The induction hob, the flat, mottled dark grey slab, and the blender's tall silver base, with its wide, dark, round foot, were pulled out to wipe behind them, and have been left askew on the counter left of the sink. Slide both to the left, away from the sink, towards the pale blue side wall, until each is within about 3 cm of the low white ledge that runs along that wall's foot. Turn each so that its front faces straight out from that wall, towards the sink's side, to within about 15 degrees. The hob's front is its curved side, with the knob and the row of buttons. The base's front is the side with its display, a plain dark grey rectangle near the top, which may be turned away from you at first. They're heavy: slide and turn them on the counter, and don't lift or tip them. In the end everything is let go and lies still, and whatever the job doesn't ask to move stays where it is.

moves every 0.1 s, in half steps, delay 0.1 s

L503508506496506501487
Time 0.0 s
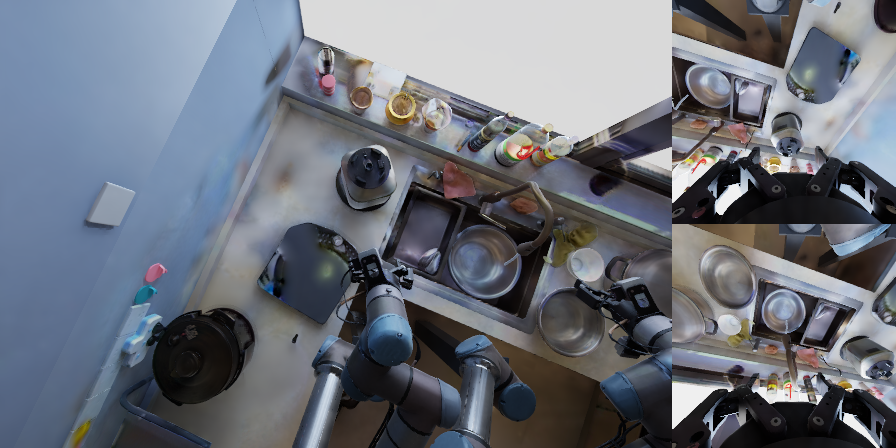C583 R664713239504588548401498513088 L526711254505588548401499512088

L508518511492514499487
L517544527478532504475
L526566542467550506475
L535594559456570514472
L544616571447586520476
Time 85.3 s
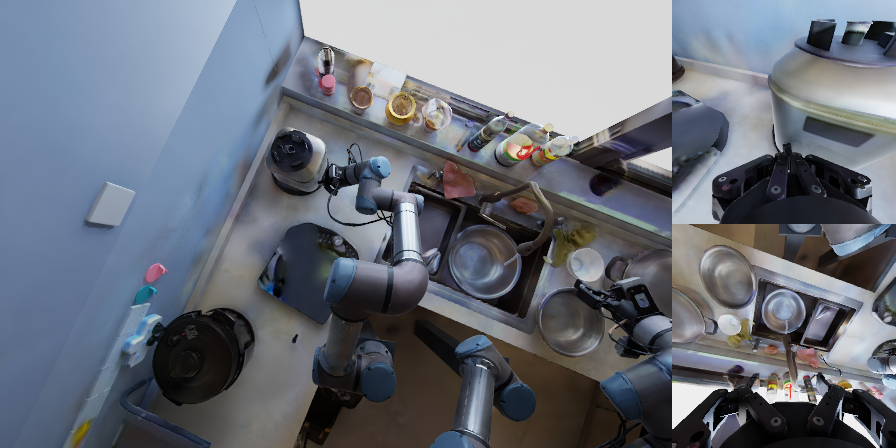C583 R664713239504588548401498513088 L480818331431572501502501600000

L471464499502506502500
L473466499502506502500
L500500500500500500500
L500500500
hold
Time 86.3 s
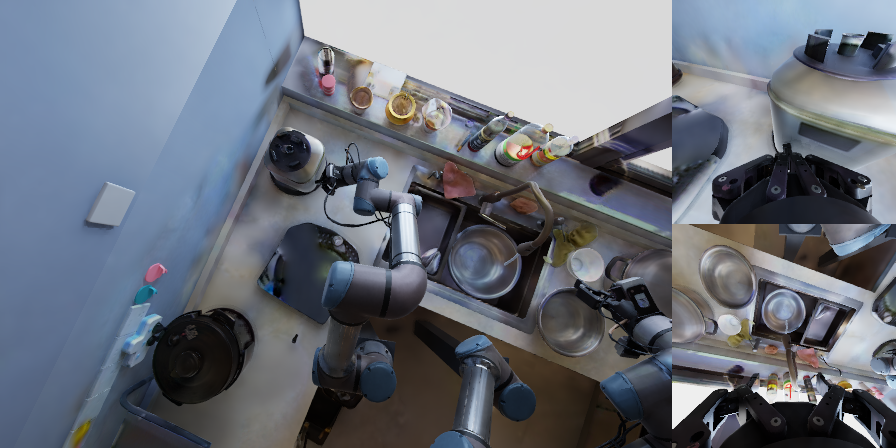C583 R664713239504588548401498513088 L478815331431572502504500600000

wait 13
L498496500
L496490501502502500500
L492484501
L488478500
L484476501500504500500
L480472502
L476470502
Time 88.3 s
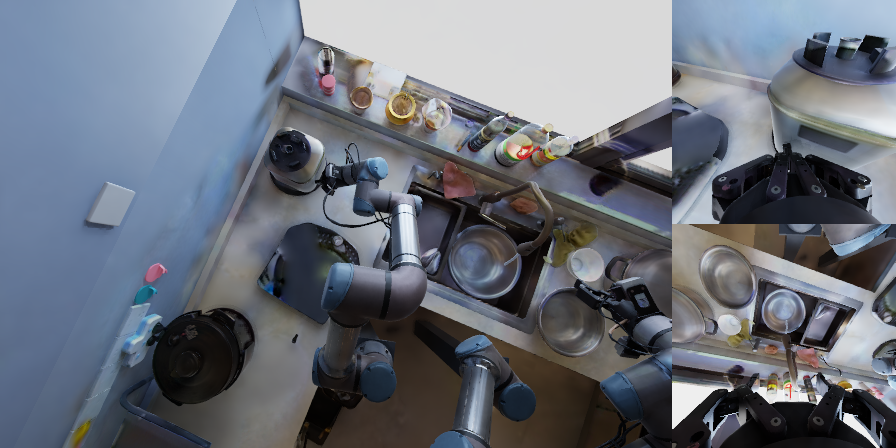C583 R664713239504588548401498513088 L478813330431572503505500600000

L474468503502504502500
L474470503
L476472502
L484476501
L492478499
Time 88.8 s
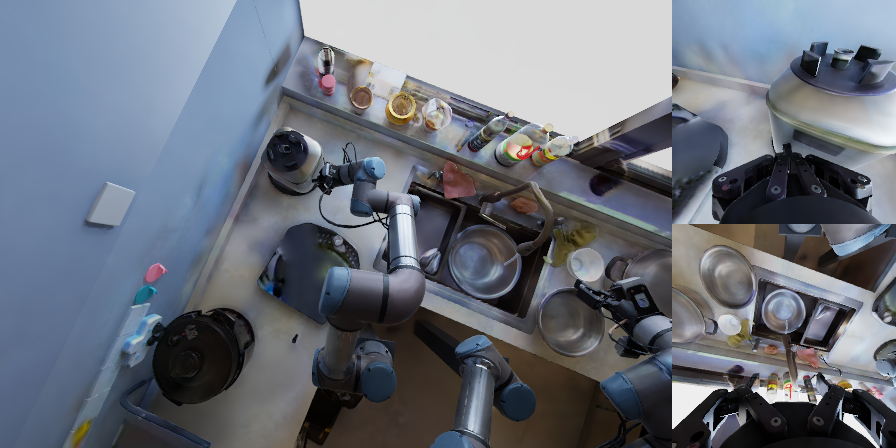C583 R664713239504588548401498513088 L475810331431572505507500600000

L496484499
L496488499
L496492499
L496494501
L496494501
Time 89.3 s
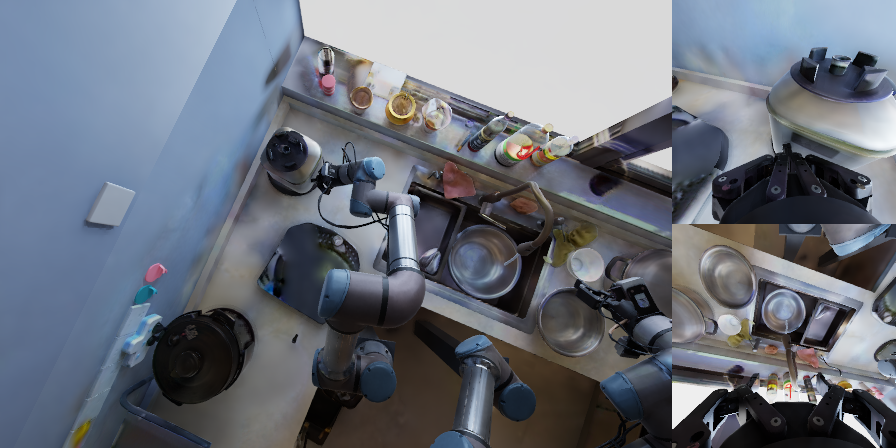C583 R664713239504588548401498513088 L475808330431572505507500600000

L496496501
L496496501
L496496501
L496496501
L496496501
L496496501
L496496501
L496496501
L496496501
L501492492500502498500
L505490481499506494500
L511486449497514484500
L518484419497524474500
L509486380493536463500
L499490348492546455500
L474502324487552452500
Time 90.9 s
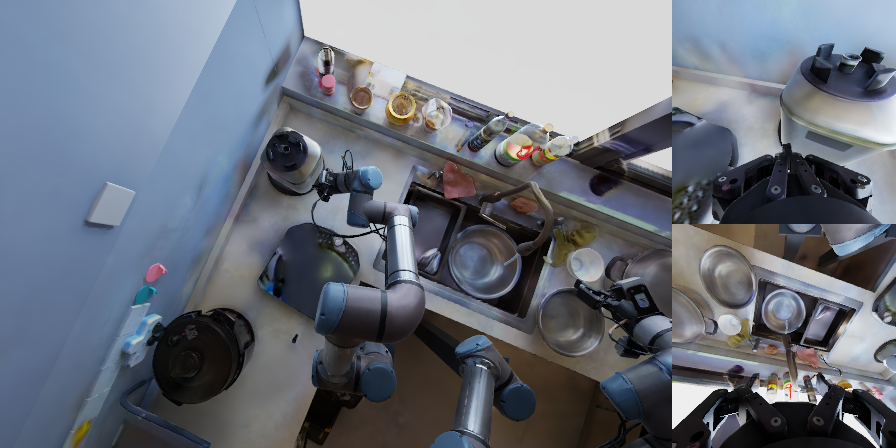C583 R664713239504588548401498513088 L476806322439579510516500599000

L455514309485558452500
L435524302484558456500
L425530298485558460500
L416534298483558464500
L412536296482558467500
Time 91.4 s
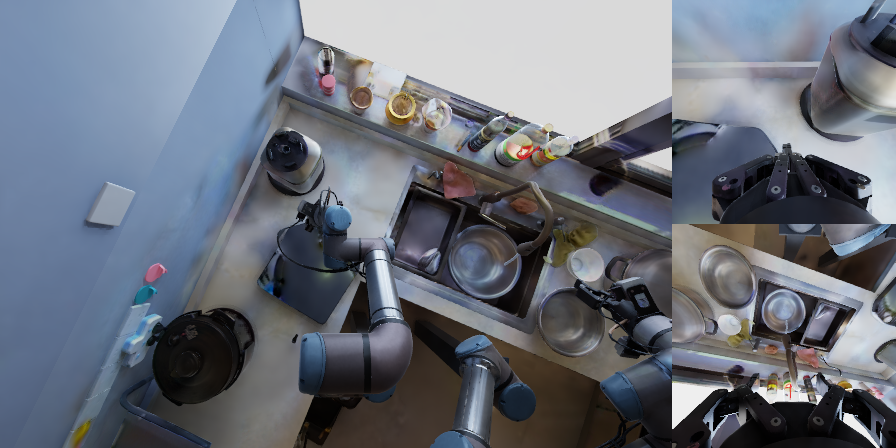C583 R664713239504588548401498513088 L469808293464592516544501590000

L410538297480558467500
L408538297478558469500
L408538297477556472500
L408538295477554472500
L409538293477550476500
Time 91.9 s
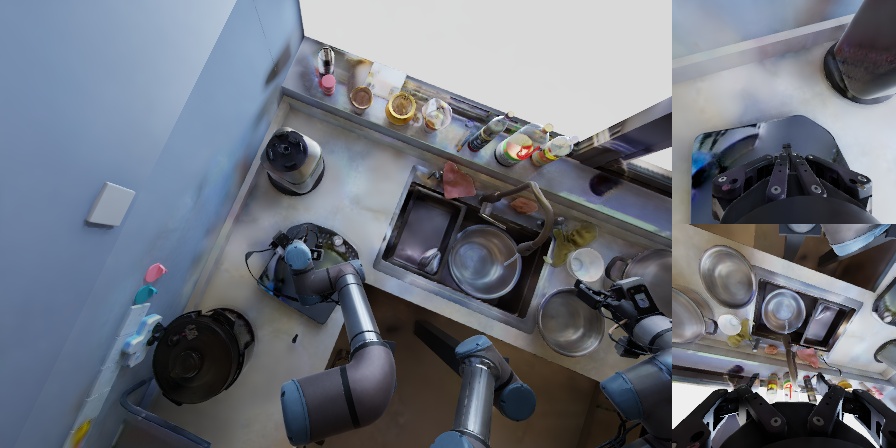C583 R664713239504588548401498513088 L455814263484598513569501573000

L409538293478546478500
L409540293481540483500
L409540293483536487500
L416538306486528490500
L422538317488524492500
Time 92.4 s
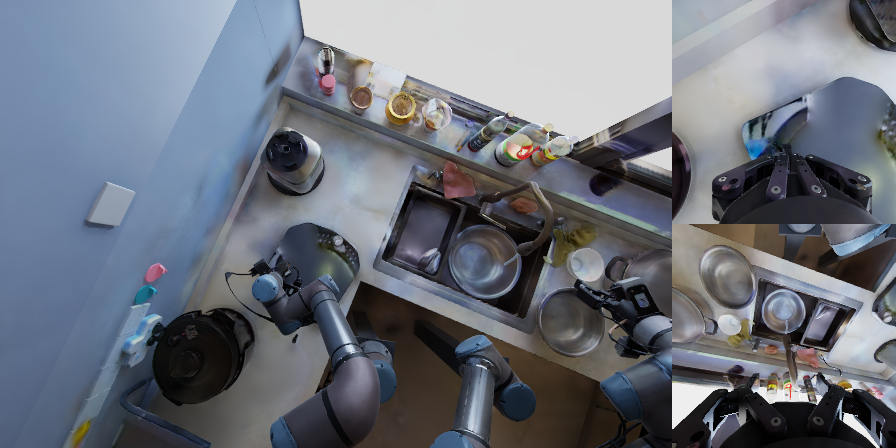C583 R664713239504588548401498513088 L441820233497600505584500555000

L439530353491518494500
L453524385493512495500
L470516424495508497500
L484512454
L491508475
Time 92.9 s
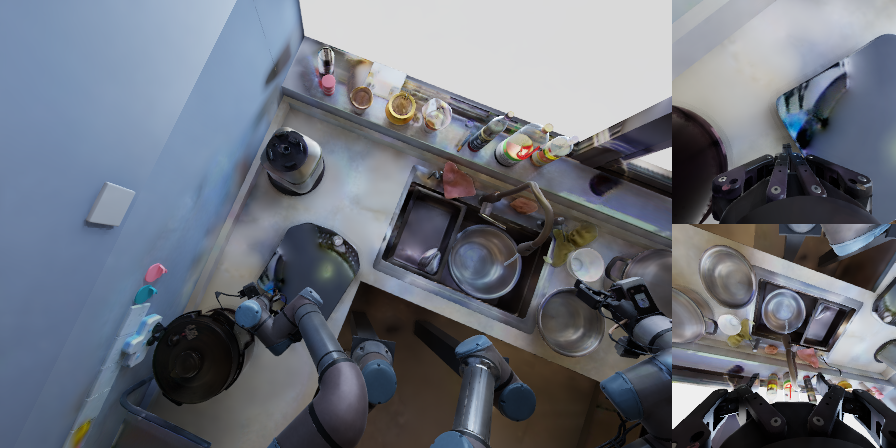C583 R664713239504588548401498513088 L432824212500600500588500547000

L496506487
L499504492
L499502494
L499502496
hold
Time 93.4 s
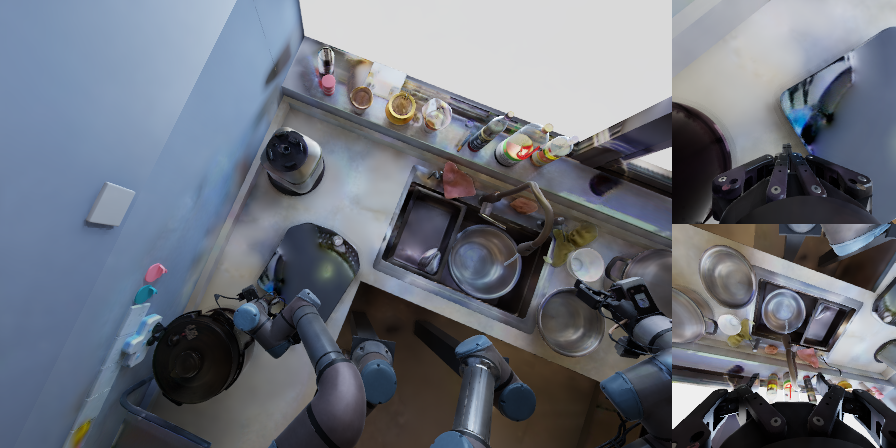C583 R664713239504588548401498513088 L431824210500600500589500546000

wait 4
L502508500
L506516497502496500500
L506536499
L504552501
L505562503
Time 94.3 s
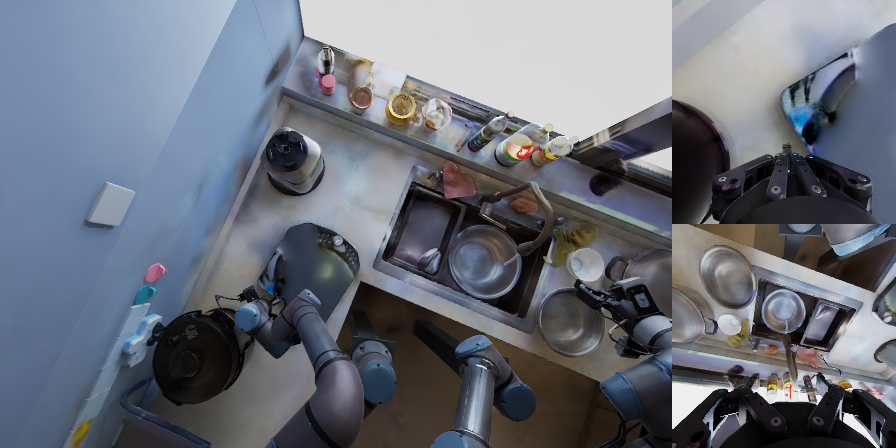C583 R664713239504588548401498513088 L431826209500600500588500547000

L503568506
L503562508
L506554509
L506540511
L506528509
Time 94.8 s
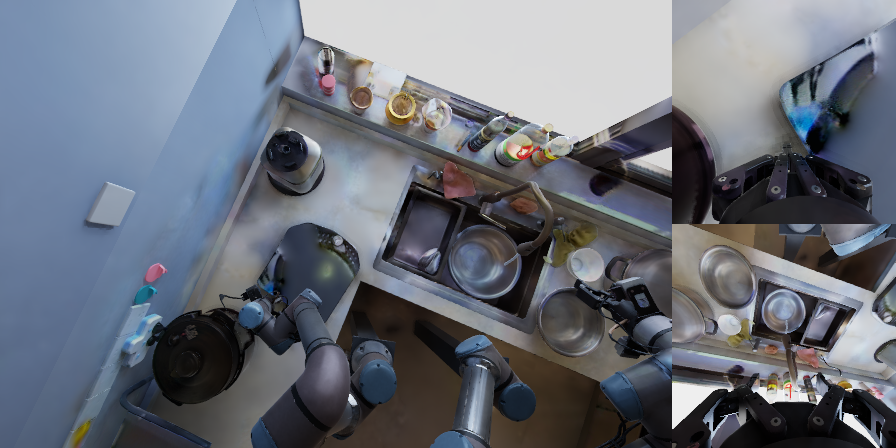C583 R664713239504588548401498513088 L432836210500600500588500548000

L504516509
L502508512
L501502514
L501498516
L500496520
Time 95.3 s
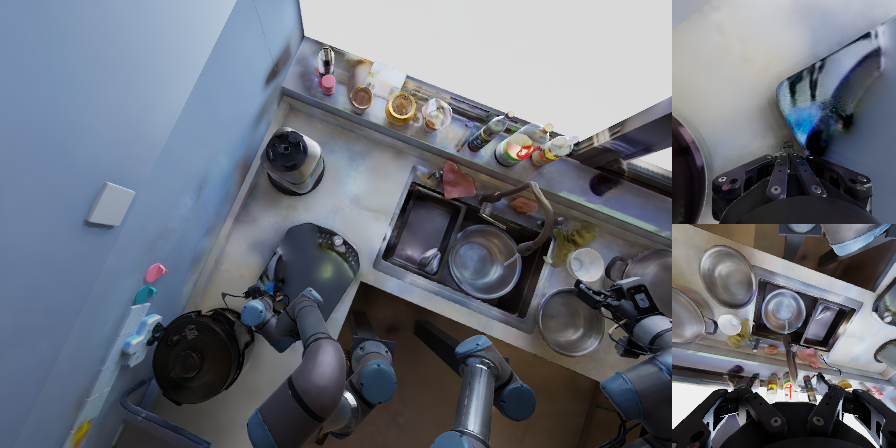C583 R664713239504588548401498513088 L432838211500600500588500548000

L500494522500502500500
L499494527
L499492531500504500500
L498490533
L498490533500506500500
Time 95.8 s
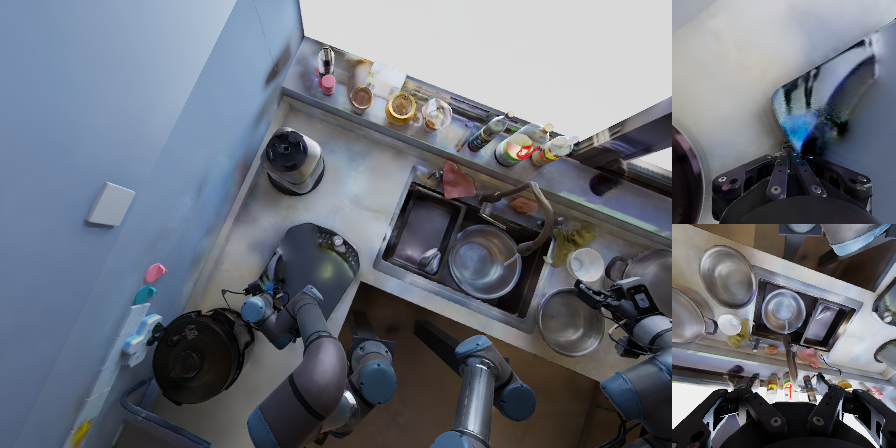C583 R664713239504588548401498513088 L432838213500600500588500547000

L499488539502506502500
L501488538502506502500
L501488540502506502500
L501488540502506500500
L501488540
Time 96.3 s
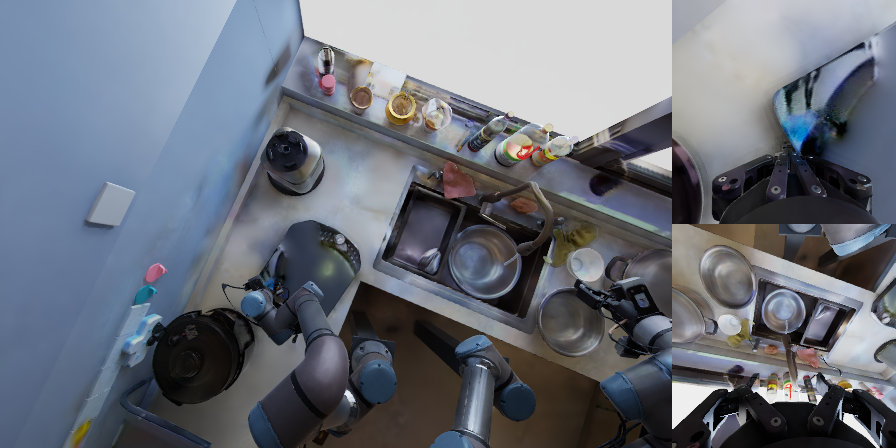C583 R664713239504588548401498513088 L432837218500600499589500545000

L501488540502506500500
L501488540
L501486538
L503486538502506500500
L503486540
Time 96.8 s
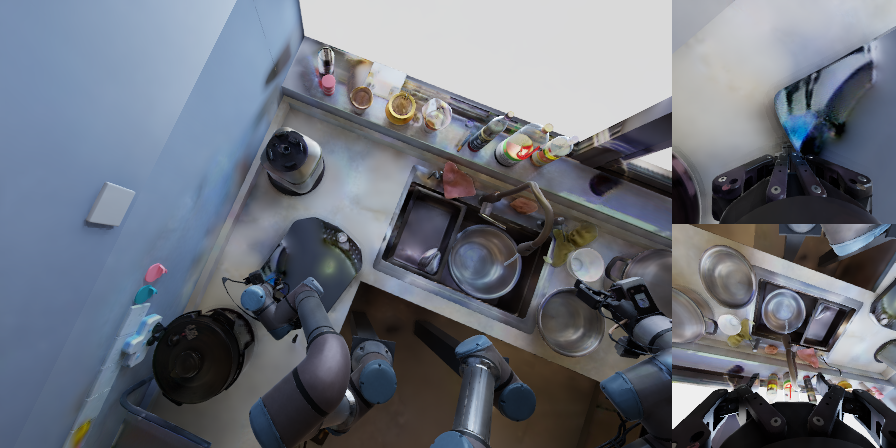C583 R664713239504588548401498513088 L433836222500600499590500543000

L503486540502506500500
L503488540502506502500
L503488538
L503488536
L502490532502504500500
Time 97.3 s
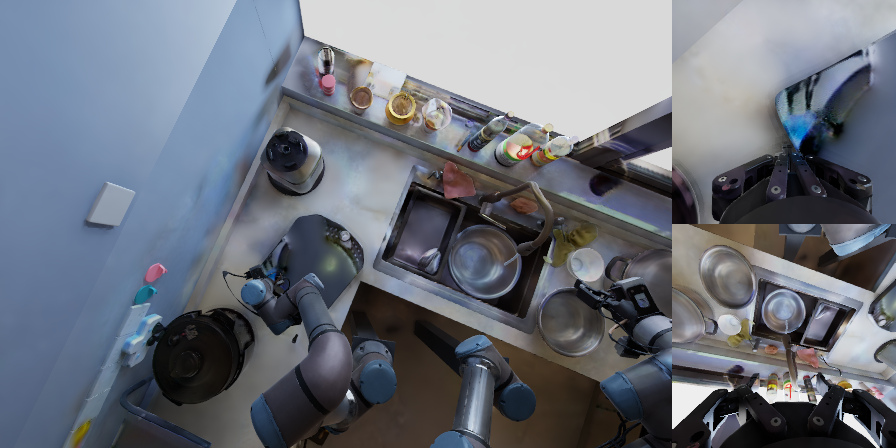C583 R664713239504588548401498513088 L433834227500600500591500541000

L503490528
L500490520
L498492513
L498492509
L499494506
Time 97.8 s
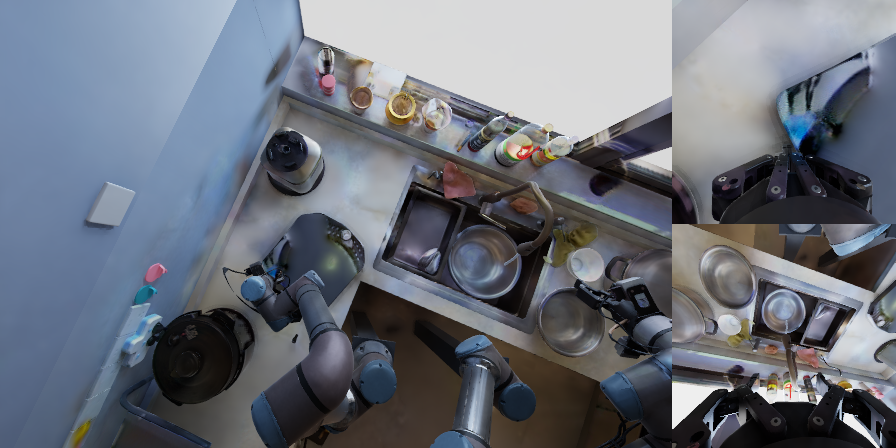C583 R664713239504588548401498513088 L433834230501600499592500539000

L499494506
L499494506
L499494506
L499494506
L499494506
L499494506
L499496506
L499496504
L499496504
L499496504
L499496504
L499498504
L499498504
L499498504
L499498504
L499498504
L499498504
L496502501
L494508499
L483512505500522502500
L472518513500542502500
L461520521500562502500
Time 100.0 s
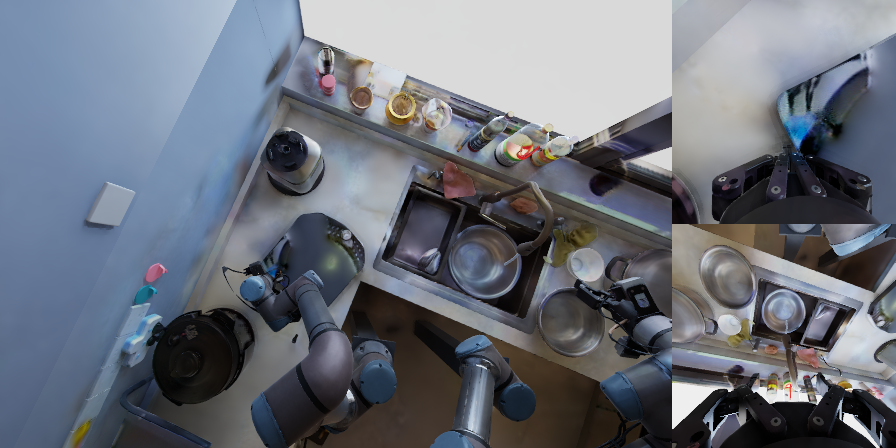C583 R664713239504588548401498513088 L432834230501600500593499537000

L454520527500574500500
L450520529500580500500
L451520531500584500500
L464520527500564500500
L479520520500544500500
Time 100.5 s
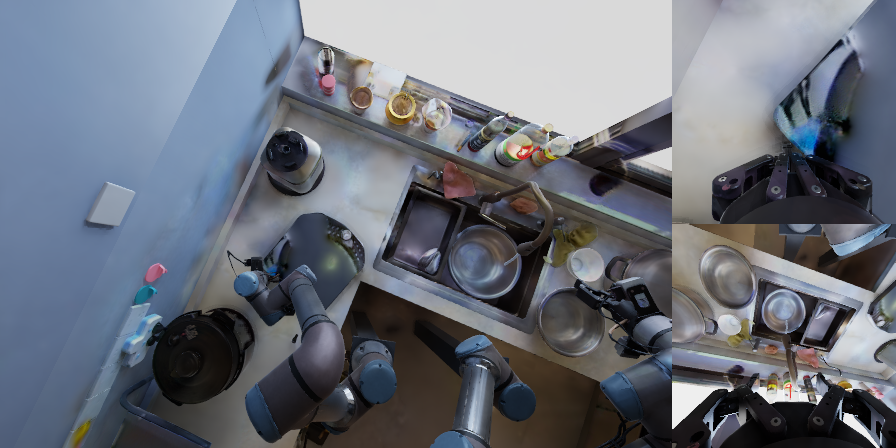C583 R664713239504588548401498513088 L426836234500600500600500501000

L489514516500524500500
L494510513500512500500
L497504515500506500500
L499500516
L500498520
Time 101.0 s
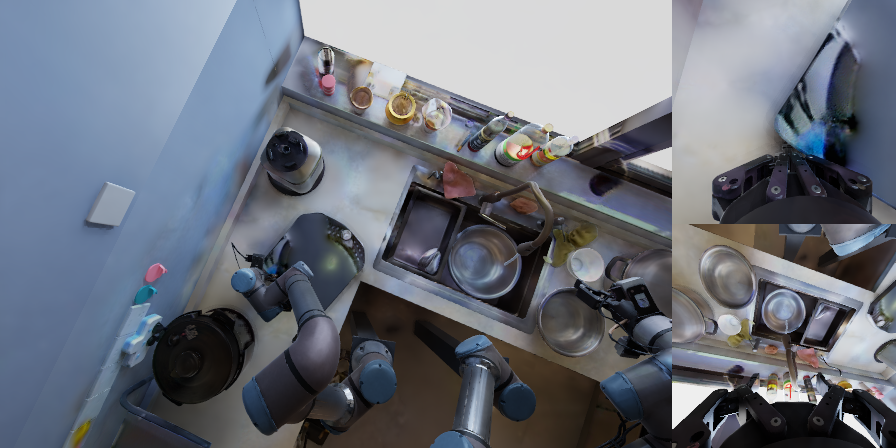C583 R664713239504588548401498513088 L424838237500600500599500486000

L500496522500504500500
L499494527
L497494529500506500500
L498492533500506500500
L499492537500506500500
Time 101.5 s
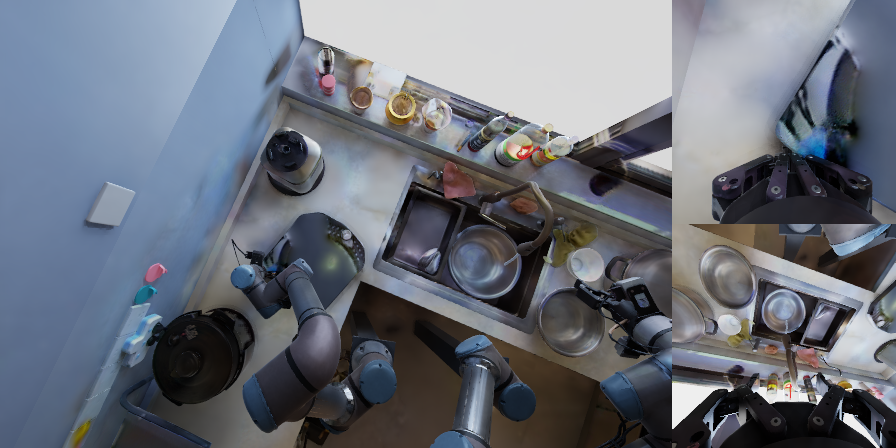C583 R664713239504588548401498513088 L423837240500600500599500485000

L501492536500506500500
L501492538500506500500
L501492538500506500500
L501492538500506500500
L501492538500508500500
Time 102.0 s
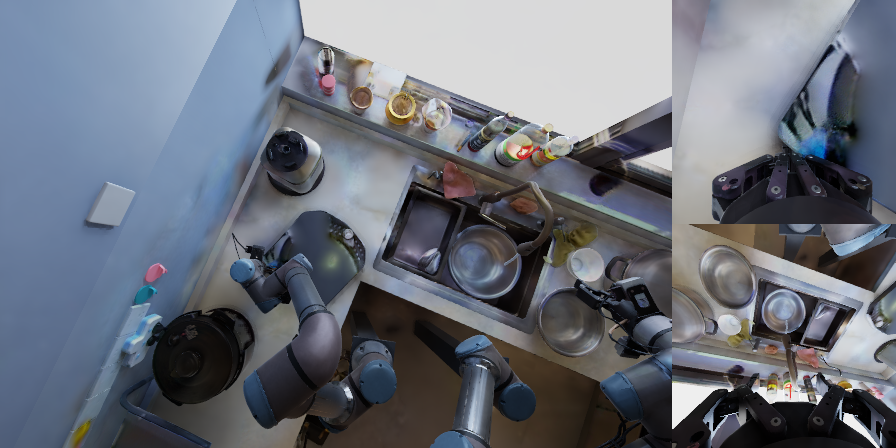C583 R664713239504588548401498513088 L423836245500600500598500482000

L501490538500508500500
L501490538500508500500
L503490538502506500500
L503492538502506500500
L503492538502506500500
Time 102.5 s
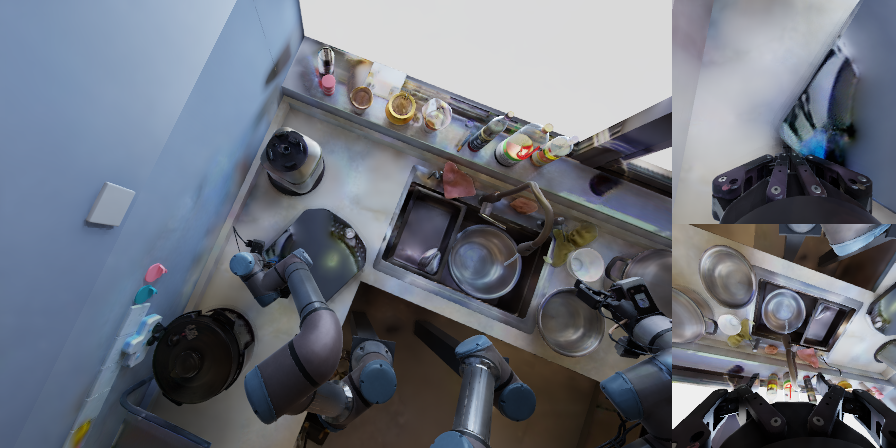C583 R664713239504588548401498513088 L423835250500600500598500479000

L503492536500506500500
L504492536
L504494532500506500500
L503494528
L501496518
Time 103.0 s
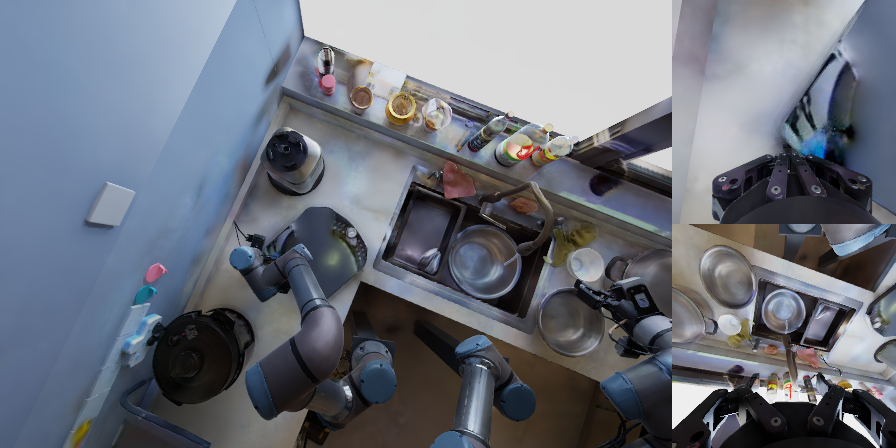C583 R664713239504588548401498513088 L423833254500600500597500476000

L500496510
L499498506
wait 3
L496504501
L493510497
L500524480500506500500
L507536462500510500500
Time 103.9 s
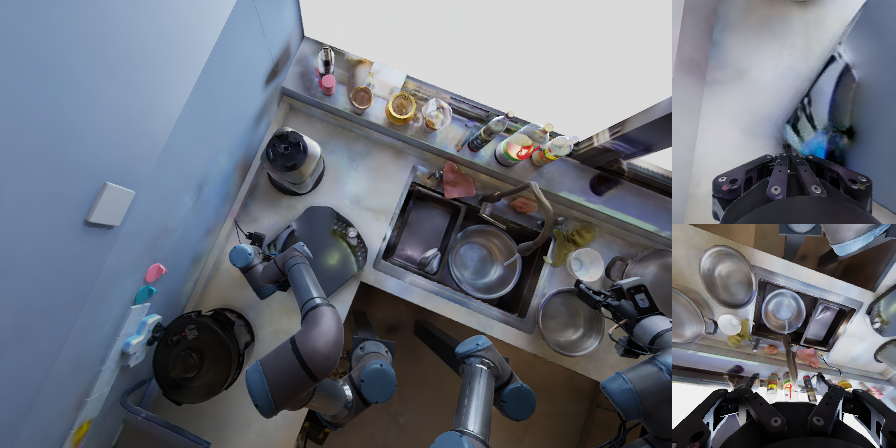C583 R664713239504588548401498513088 L423833256500600500597500475000

L512536465500510500500
L514534475500508498500
L512522488
L508514499
L505506505
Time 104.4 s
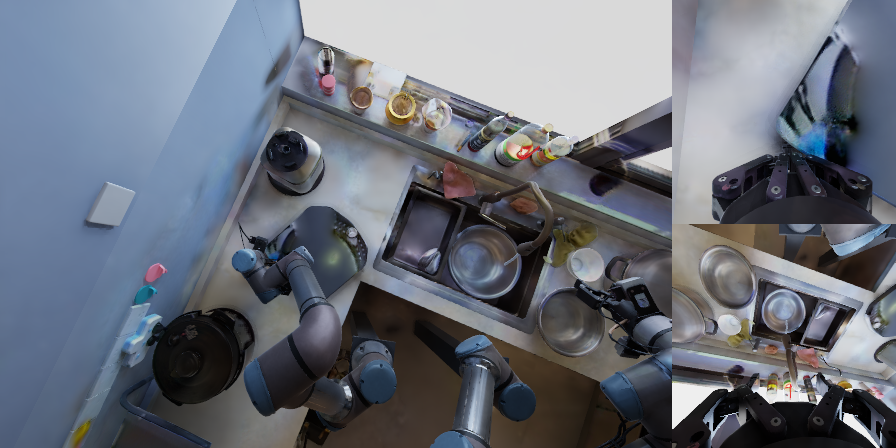C583 R664713239504588548401498513088 L424838252500600500596500471000

L504502509
L505500515
L506498519500502500500
L507496525500504500500
L507494529
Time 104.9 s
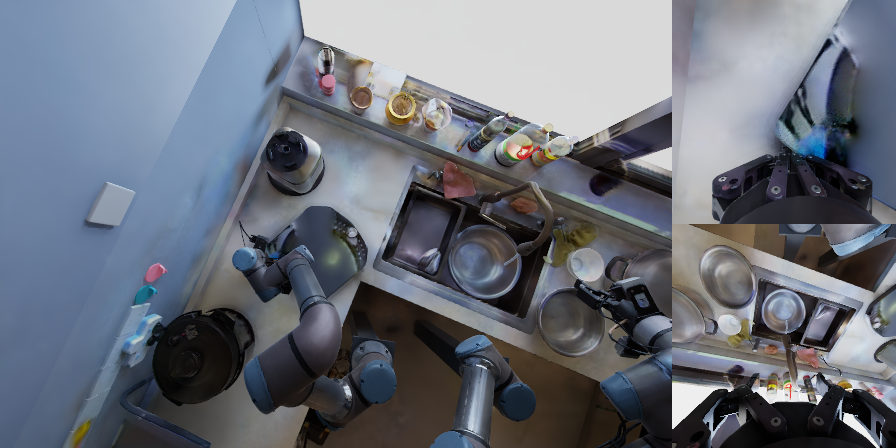C583 R664713239504588548401498513088 L424838254500600500595500470000

L508492533500506500500
L508492535500506500500
L508492535500506500500
L508492535500508500500
L511492537500508500500
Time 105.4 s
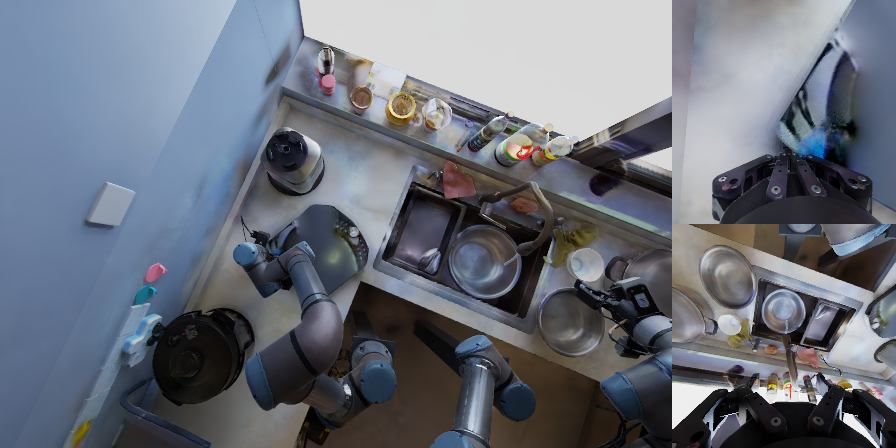C583 R664713239504588548401498513088 L425837258500600500595500468000

L511492537500506500500
L511492537500506500500
L511492537500506500500
L513492536500506500500
L500500500500500500500
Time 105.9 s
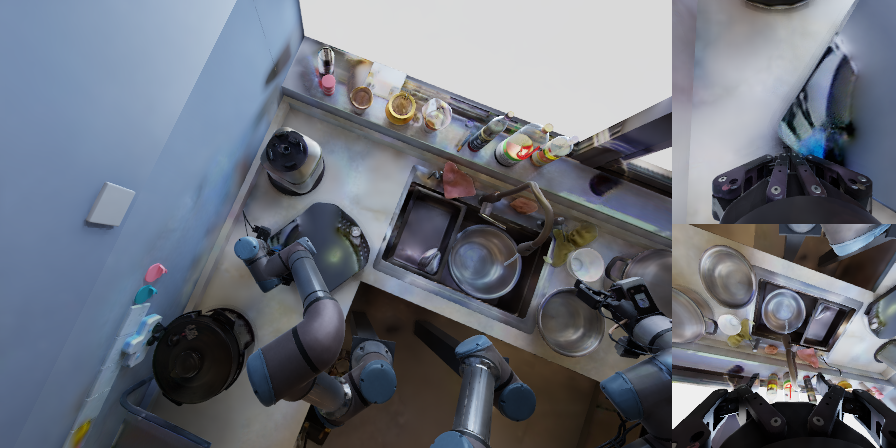C583 R664713239504588548401498513088 L426835262500600500594500465000

hold
L499502496
L499502494
L499502494
L499502496
hold
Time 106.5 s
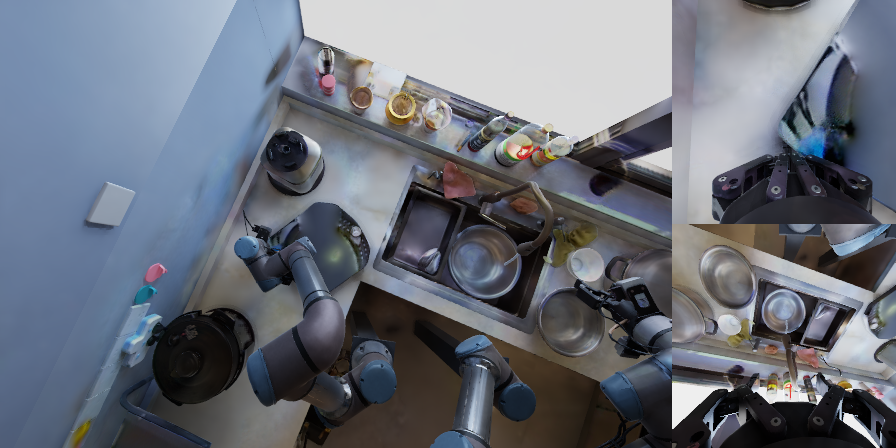C583 R664713239504588548401498513088 L426835262500600500594500465000

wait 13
L503498504
L507498505
L508496509
L508496511500502500500
L507494515
L510492521500504500500
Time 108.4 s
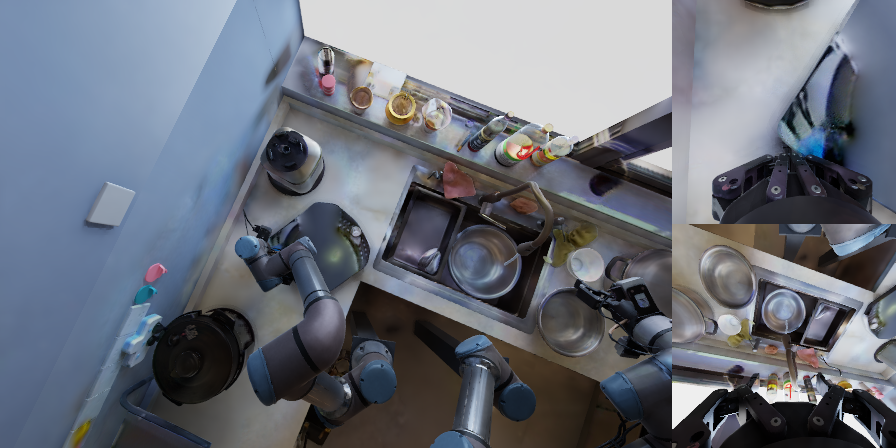C583 R664713239504588548401498513088 L426835263500600499594500465000

L509492525500506500500
L509490529
L510490533502506500500
L510490533502506500500
L512490532
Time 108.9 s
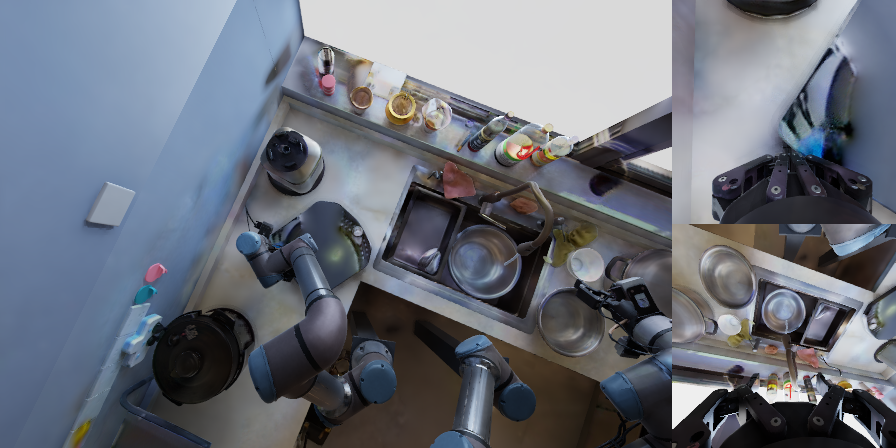C583 R664713239504588548401498513088 L427834266500600499593500463000

L512492530502506498500
L511492526
L508494523
L505494515
L501494508
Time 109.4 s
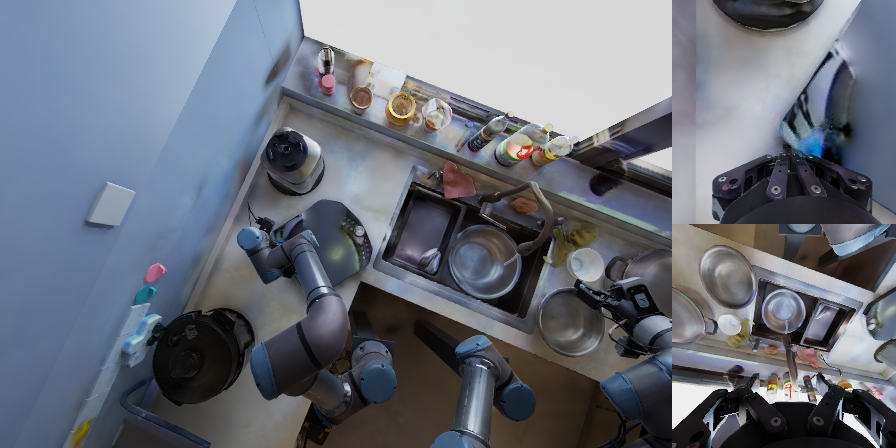C583 R664713239504588548401498513088 L429833270500600500592500461000

L501496504
L500496502
L500498502
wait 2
L496502501
L493508497
L495522485500506500500
L499536470500510500500
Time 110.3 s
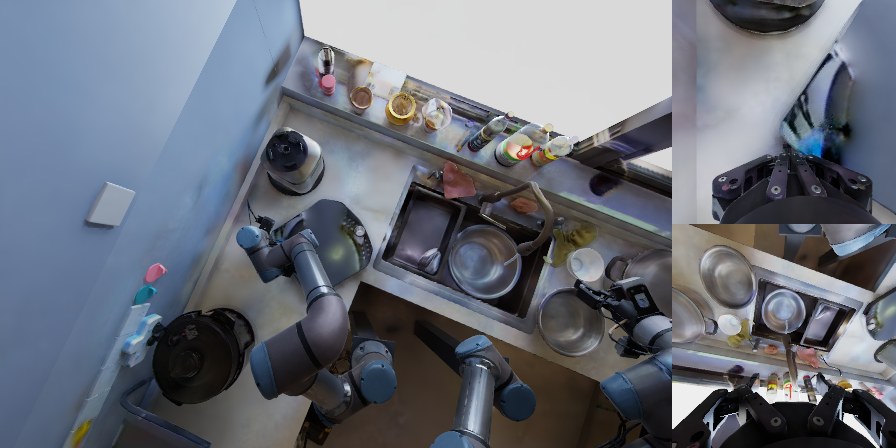C583 R664713239504588548401498513088 L429833271501600500592499460000

L503538471498510502500
L506536477498508500500
L506524489
L506514497
L505506503
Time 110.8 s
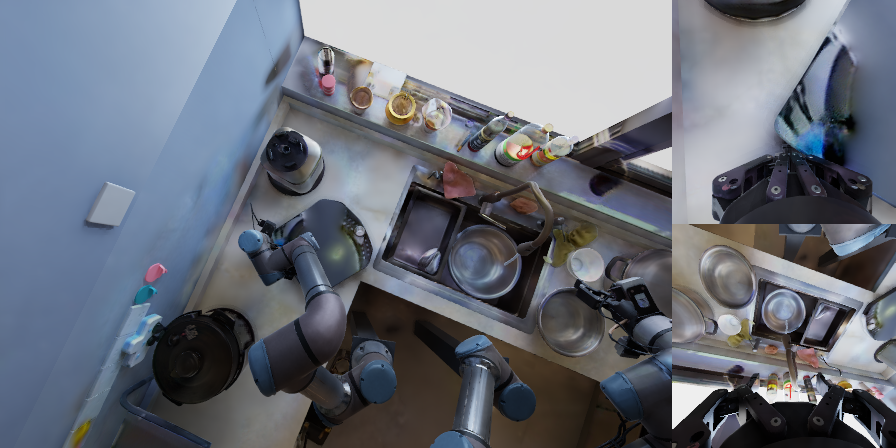C583 R664713239504588548401498513088 L429837268501600500590499456000

L504502509
L504500513500502502500
L503498518
L504496524500504502500
L505494528
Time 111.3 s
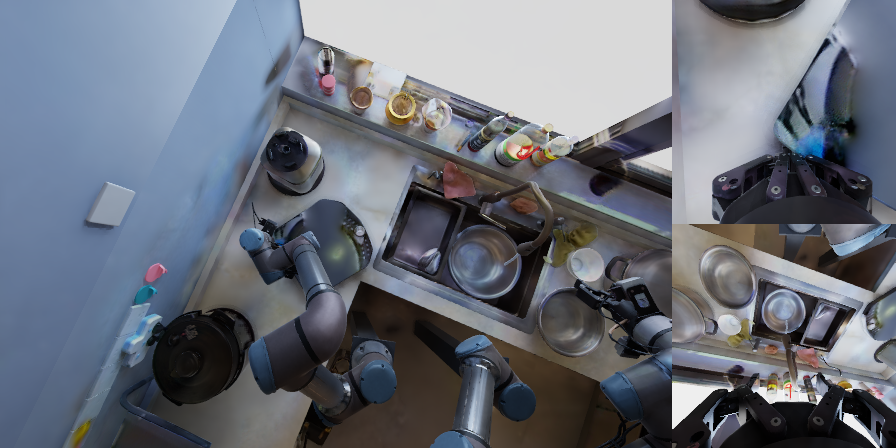C583 R664713239504588548401498513088 L430838269500600500590500456000

L508492533500506500500
L510492533500506500500
L510492535500506500500
L510492535500506500500
L510492535500506500500
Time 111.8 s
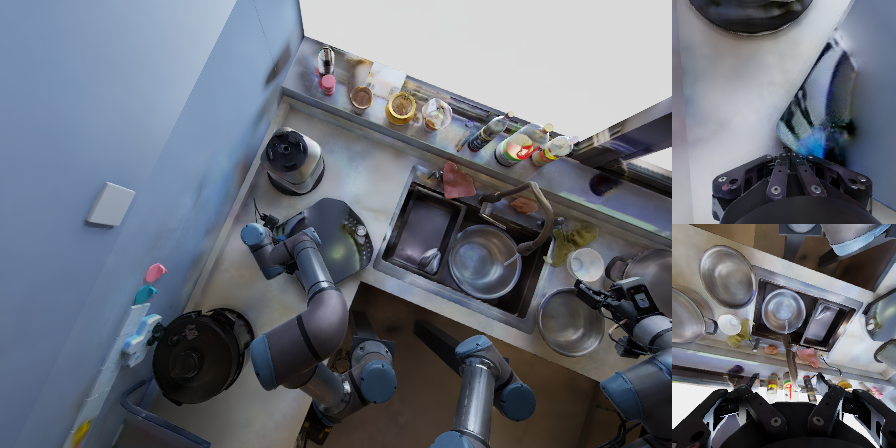C583 R664713239504588548401498513088 L430836274500600500588500453000

L510492535500506500500
L512492534500506500500
L512492534500506500500
L512492534500506500500
L514492532500506498500
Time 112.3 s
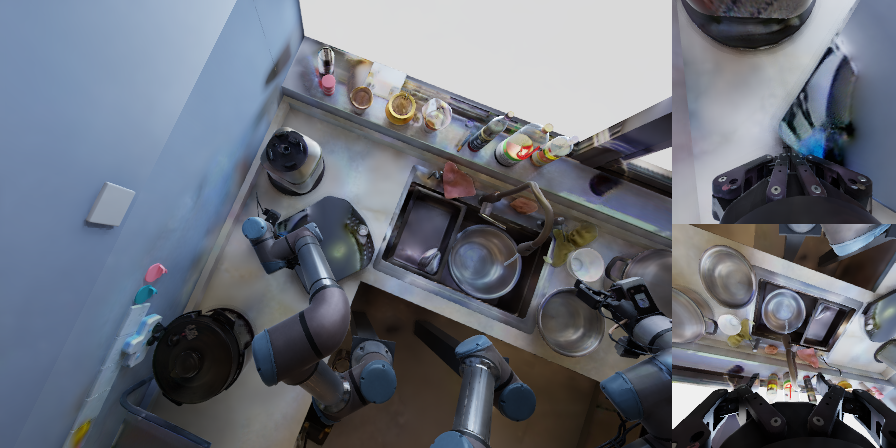C583 R664713239504588548401498513088 L432835279500600500587500451000

L514492534500506498500
L514492532500506500500
L514492532500506500500
L514494530500506500500
L511494526
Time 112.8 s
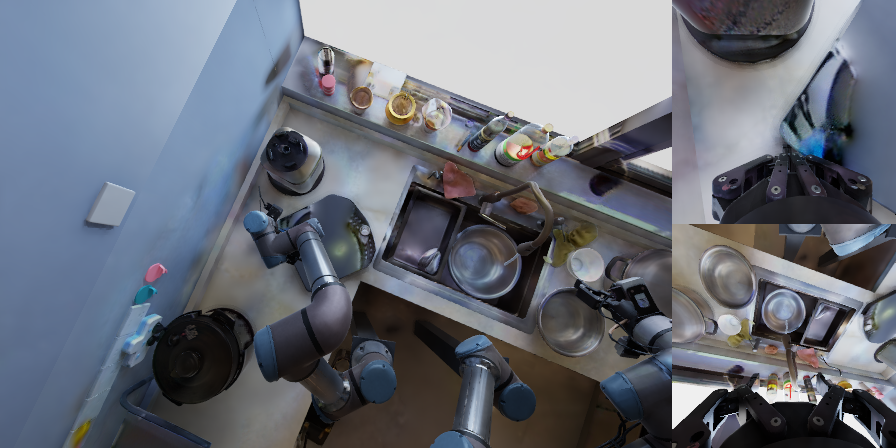C583 R664713239504588548401498513088 L433834283500600500586500448000

L510496523
L505496515
L501496508
L499498504
hold
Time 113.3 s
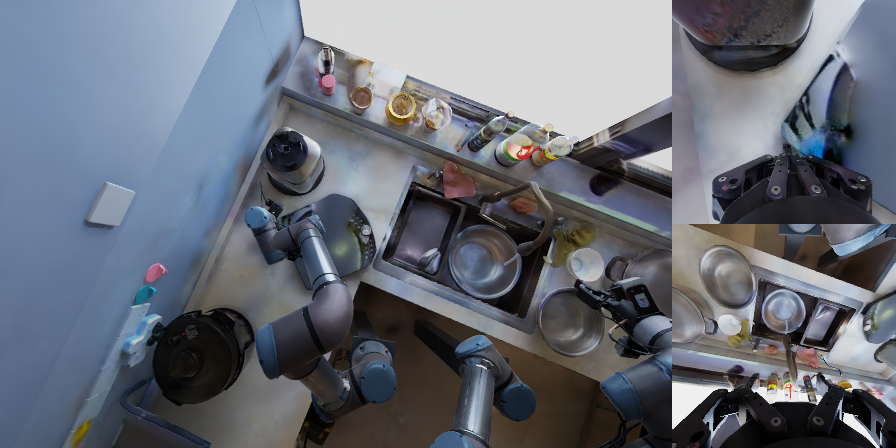C583 R664713239504588548401498513088 L434833286500600500585500447000

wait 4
L493494495
L489486494
L484466493
L482446493
L485436495
